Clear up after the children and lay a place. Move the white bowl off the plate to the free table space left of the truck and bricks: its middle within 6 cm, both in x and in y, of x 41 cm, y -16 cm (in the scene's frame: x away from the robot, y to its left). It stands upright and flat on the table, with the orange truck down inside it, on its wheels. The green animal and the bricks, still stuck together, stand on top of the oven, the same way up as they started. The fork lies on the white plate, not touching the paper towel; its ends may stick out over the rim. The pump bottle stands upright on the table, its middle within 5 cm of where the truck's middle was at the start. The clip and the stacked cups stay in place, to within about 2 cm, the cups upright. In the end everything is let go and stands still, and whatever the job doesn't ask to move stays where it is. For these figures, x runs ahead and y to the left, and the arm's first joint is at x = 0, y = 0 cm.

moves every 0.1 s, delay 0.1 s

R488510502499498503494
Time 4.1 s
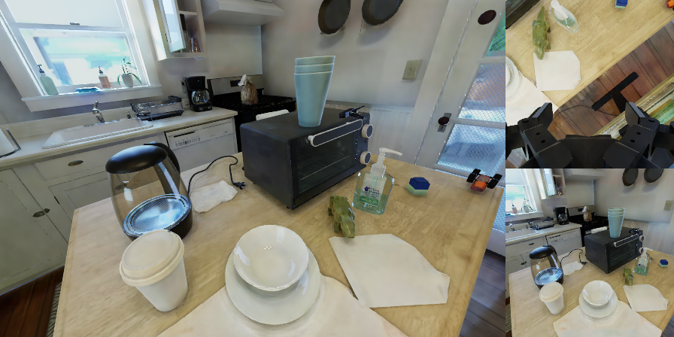C528 R590507304500600503600501497085

R477520505499496506494
R459535508498493510485
R445548510497490513485
R434558512496488515481
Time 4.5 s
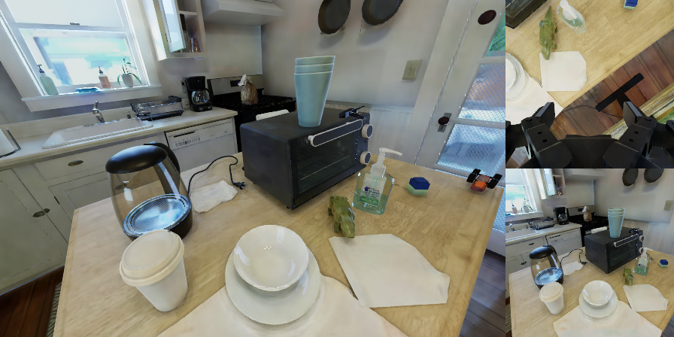C528 R585510306495600503600505500080

R428563513495487517482
R425566513495487517480
R423568512495486518481
R422569512495486518479
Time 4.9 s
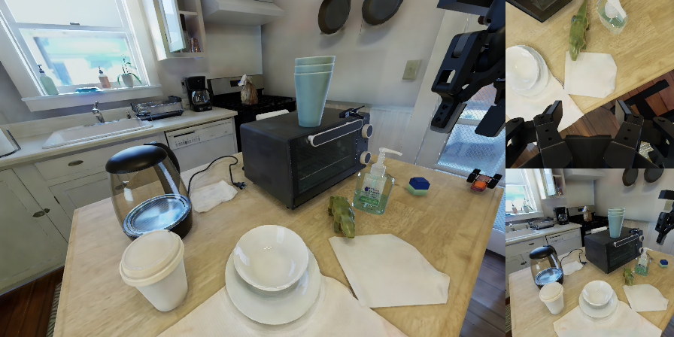C528 R569524310482598499598519510062

R422569512495486518481
R424568511495487518480
R426567511495487518482
R435559509496488516485
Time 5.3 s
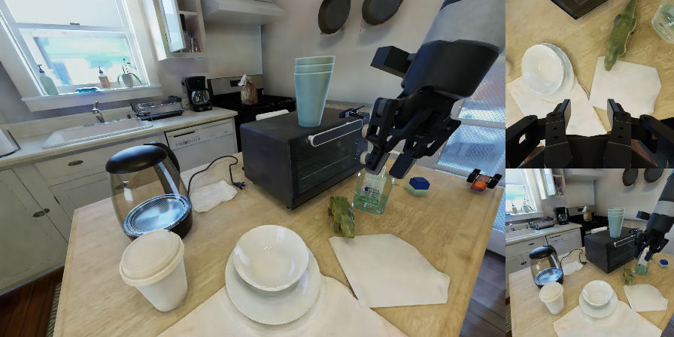C528 R550540314467594492592534520043

R443552507496490514487
R455542505497492511491
R464534503498493508492
R476523502498495505500
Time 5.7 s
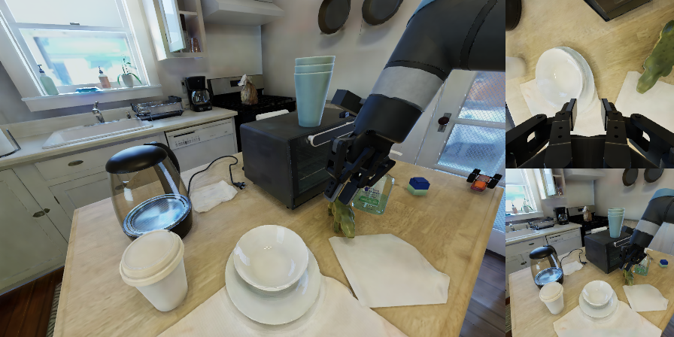C528 R536553316457589486585545526029

R485514500499497503500
R492508500
R496504499
R498503499
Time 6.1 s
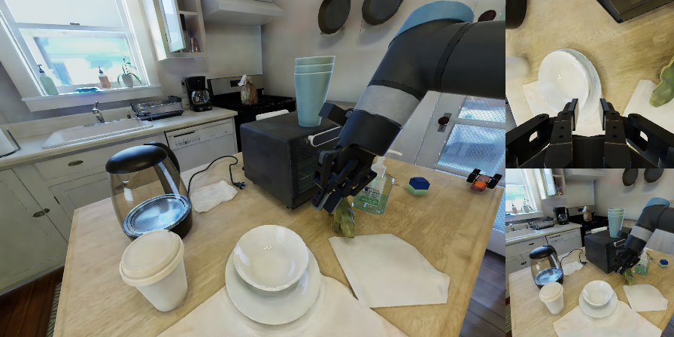C528 R531557317454588484583548528026

R499502499
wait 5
R493512497
R486524495
R481533494
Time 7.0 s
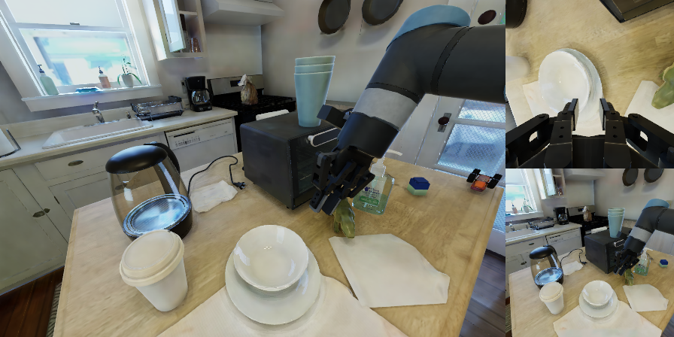C528 R530558316454587484583549529026

R478539493
R479538493
R482536493
R485531494
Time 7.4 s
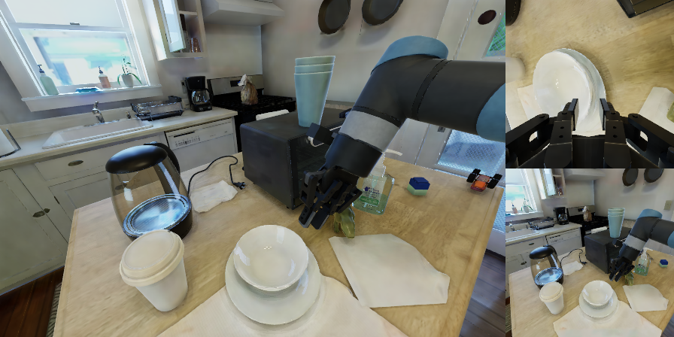C528 R525566315454587484582549529026

R487528494
R490523495
R492519496
R495513497
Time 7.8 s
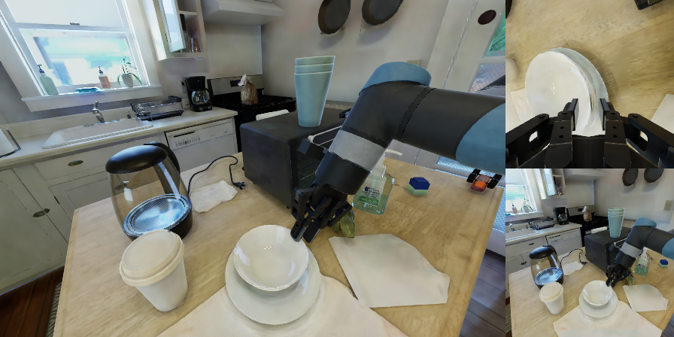C528 R522573314454587484582549529026

R497509498
R499505499500500500474
R500503500500500500474
R501501500500500500474
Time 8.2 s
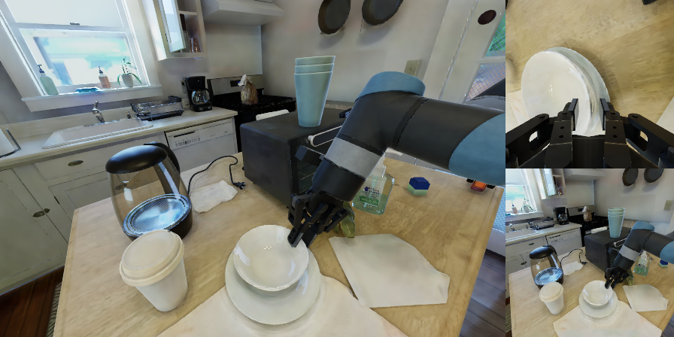C528 R520575313454587484582549529026

hold
R501501500500500500486
hold
hold
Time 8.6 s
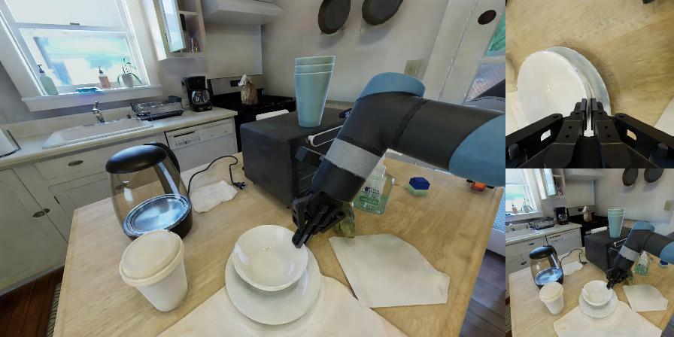C528 R520575313454587484582549529004

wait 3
R503483500
R506467499
R528455497
R549447495
R570447494
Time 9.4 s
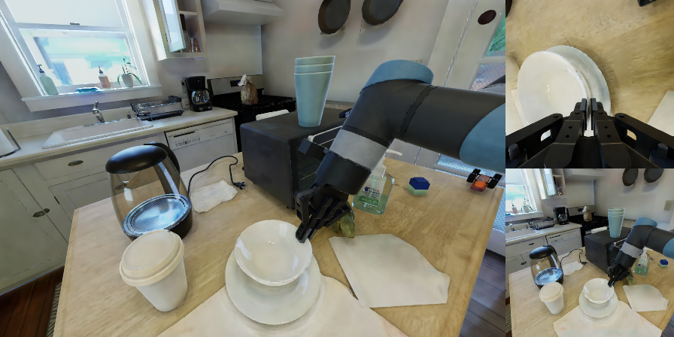C528 R523570313454587484582549529004

R585449492
R595454493
R600459494
R603466498
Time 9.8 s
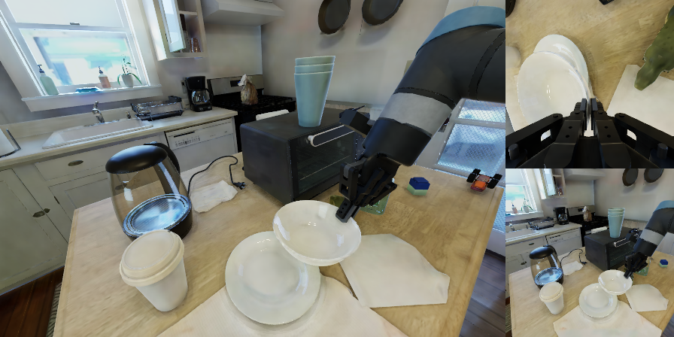C528 R542558312454587484582549529004

R604472502
R605479508
R606485513
R606493519
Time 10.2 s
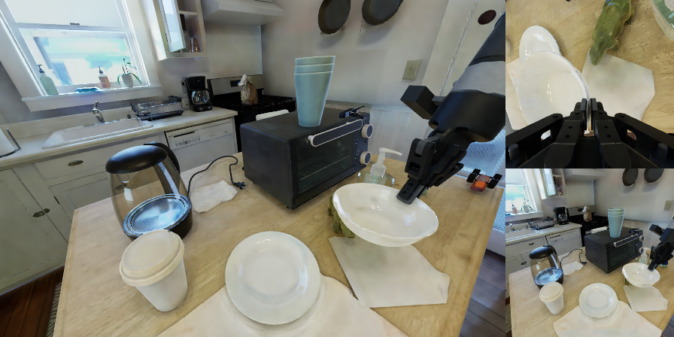C528 R568551313454587484582549529004

R605500524
R601510532
R597518539
R590529548
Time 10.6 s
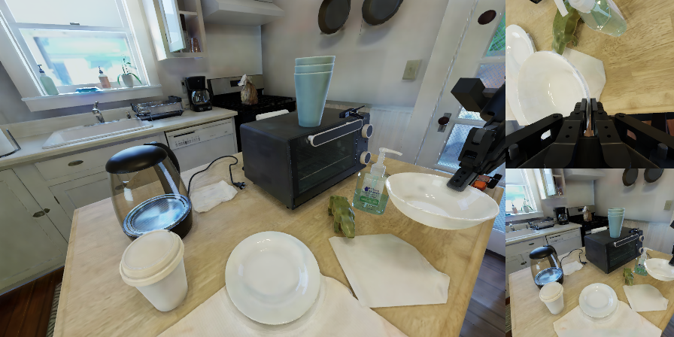C528 R593551319454587484582549529004

R585537555
R573546553
R563553550
R545553537
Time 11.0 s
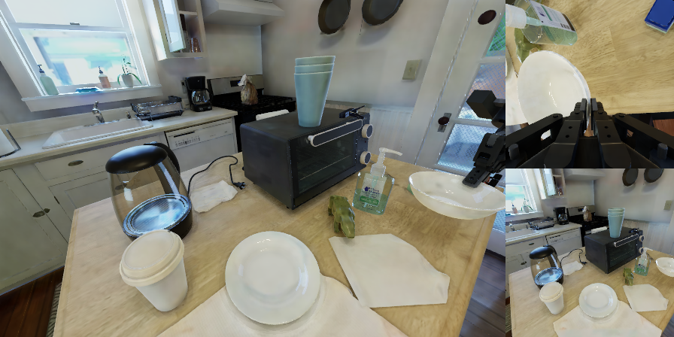C528 R613559331454587484582549529004

R529550524
R516542514
R508534507
R504523503
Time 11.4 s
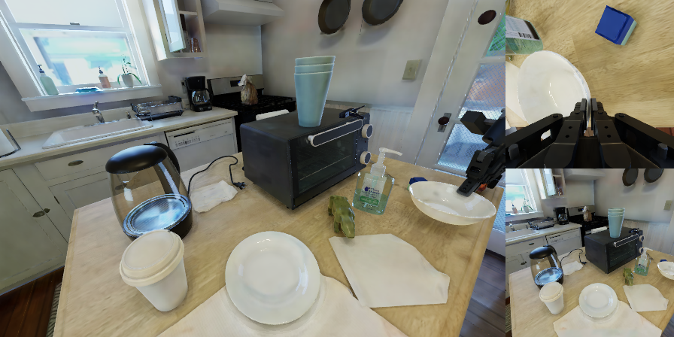C528 R622571338454587484582549529004

R502514501
R501508500
R500504500
hold
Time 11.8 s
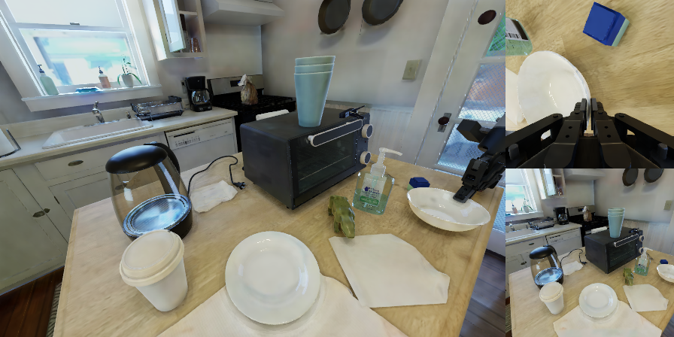C528 R622576339454587484582549529004

hold
hold
hold
hold
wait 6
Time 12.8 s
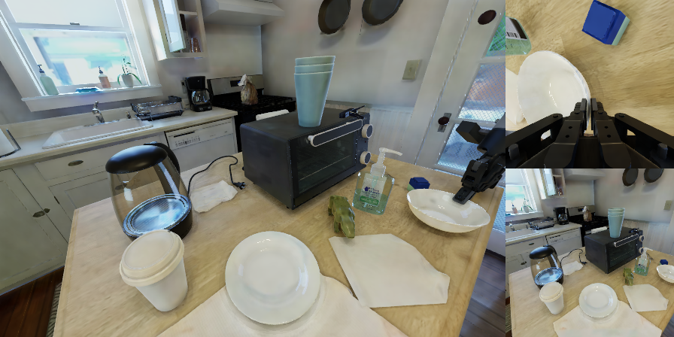C528 R622576338454587484582549529004

R501499500500501499522
R501499500500501499522
R501499500500500500522
R500499500500500500522
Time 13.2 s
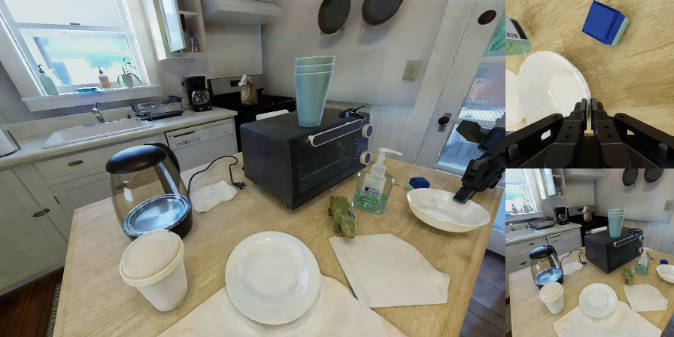C528 R622576338454587484583549529009

R506485505500500500512
R513470510
R508466523501510490509
R501466535502520480509
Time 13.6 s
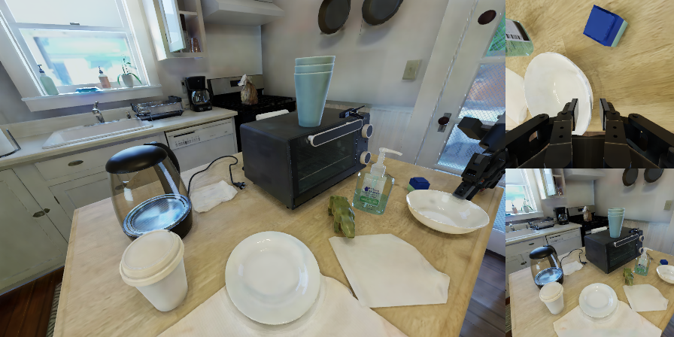C528 R623573340454588484583548528026

R490473546502529470519
R480478554503535464519
R477483553504535465518
R476486550504533468516
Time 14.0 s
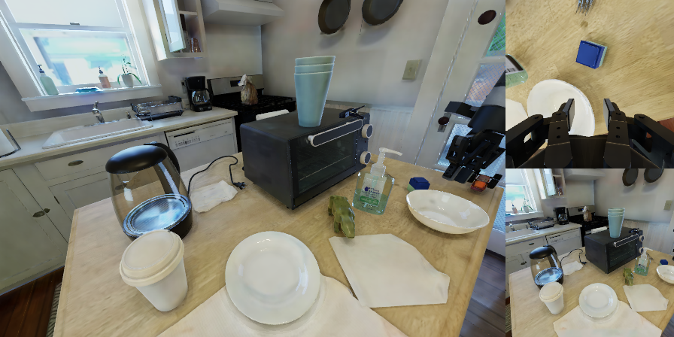C528 R622566349472596492595529511039

R479490540504527474511
R483493532503521479509
R489496522502514486500
R493499513501508492500
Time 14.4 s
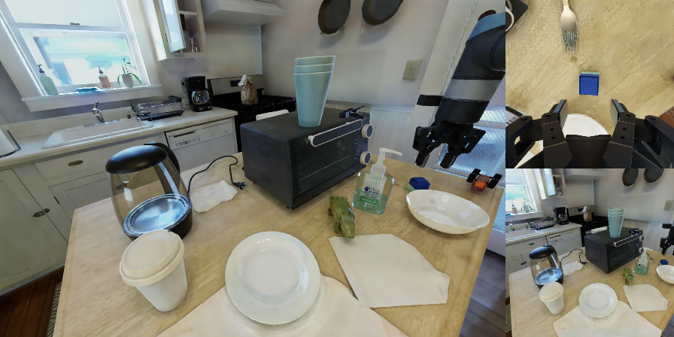C528 R617563359495600499599505488052

R496501507500505496500
R498502504
R499502502
R500502501
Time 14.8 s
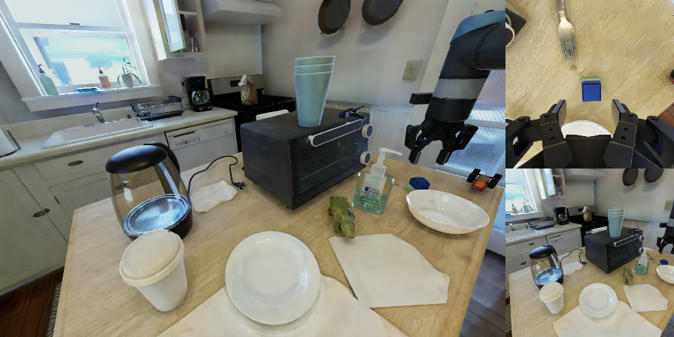C528 R616562362500600500598500482054

R500502500
hold
hold
hold
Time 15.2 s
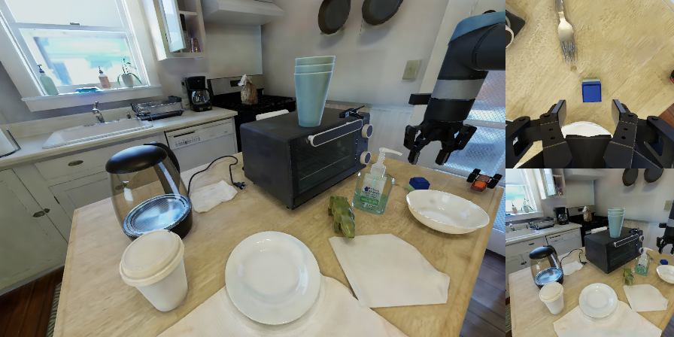C528 R616563362500600500598500481054

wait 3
R502514500500498500500
R503527500501496500500
R504536499501495500500
R504540499500495500500
R503540499500497500500
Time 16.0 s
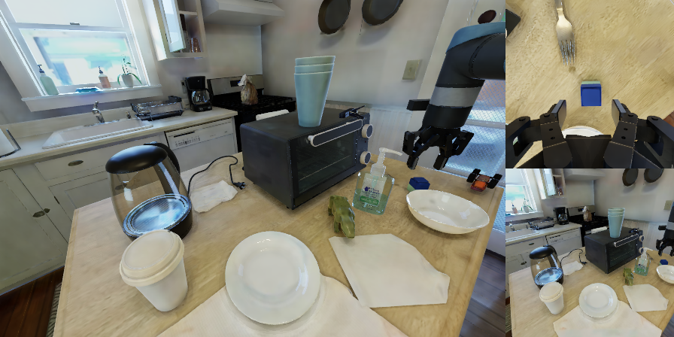C528 R616568362500600500599500484054

R502538499
R501534499
R501532499
R501526499
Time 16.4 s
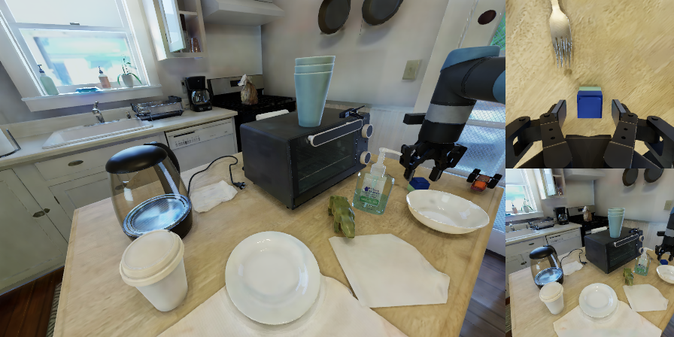C528 R617577362500600500599500486054

R501522499
R501515499
R501510499
R500506499500500500460
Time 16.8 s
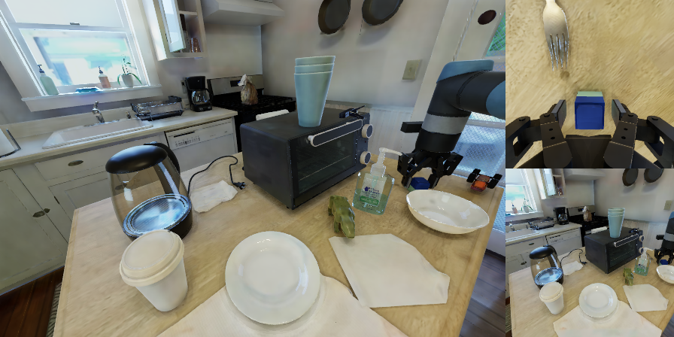C528 R617582362500600500599500486054

R500503499500500500460
R500502499500500500460
hold
R500500499500500500460
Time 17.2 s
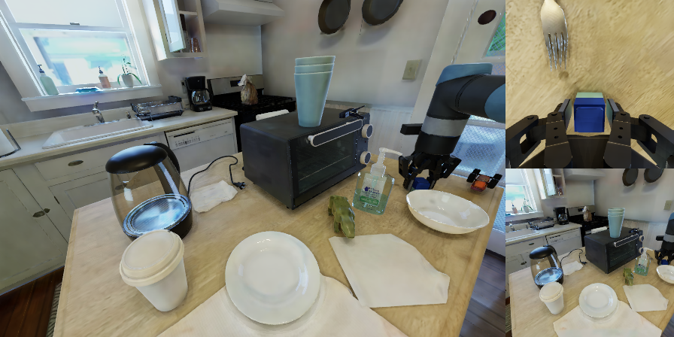C528 R617583362500600500599500486036

R500499500500500500470
R500497499500500500470
R500497499500500500470
R500497499
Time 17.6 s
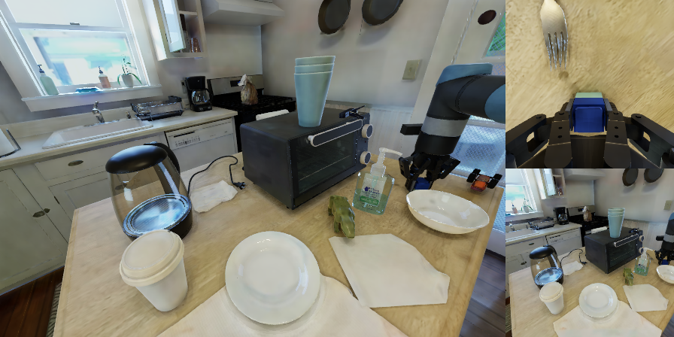C528 R617583362500600500599500486030

R500497499
R500497499
R500498500
R500498500
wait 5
R500483501
R500466501
R495441506500494500490
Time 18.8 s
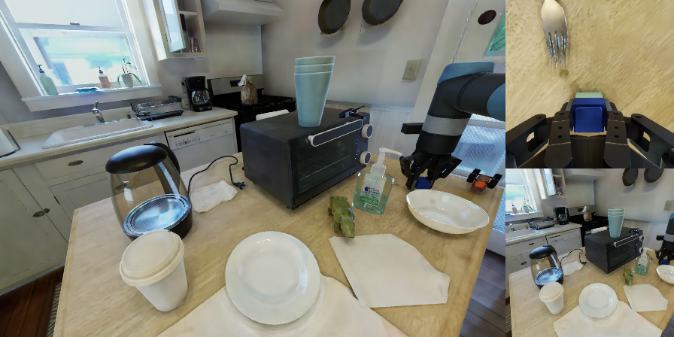C528 R617581361500600500599500486030

R491421510500489500490
R484407516500481500490
R479399520500476500490
R476395523500472500490
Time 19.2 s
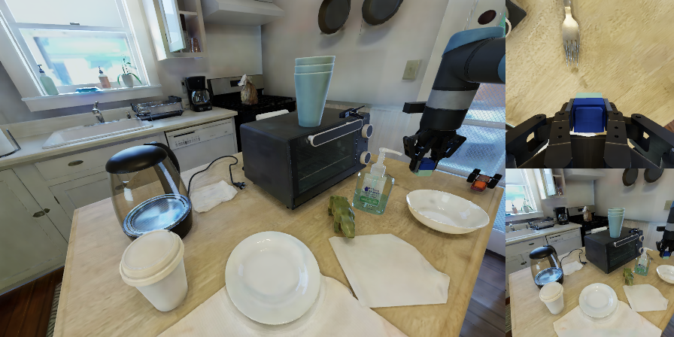C528 R615565364500600500600500494030

R474393525500470500490
R473392526501469500490
R472392526501469500490
R467397531501467500490
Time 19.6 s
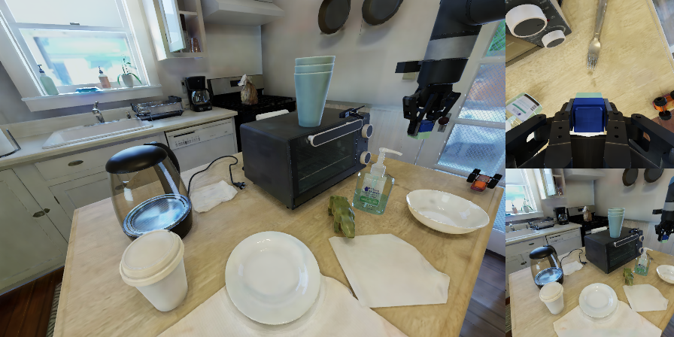C528 R609540370500600499598500518030

R462401536500466500490
R450421547500465500490
R440441558500465500490
R431466566500466500490
